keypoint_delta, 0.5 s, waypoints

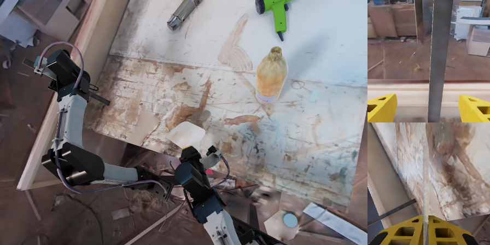R -208 701 92, -38 55 75, 10 83 -55, 1. L -688 515 370, -93 21 29, 30 0 95, 58. Camera 833, -30 92 26, 95 31 0

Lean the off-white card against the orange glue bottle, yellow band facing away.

R645442570470516469455499467 L500500500501499504499499495
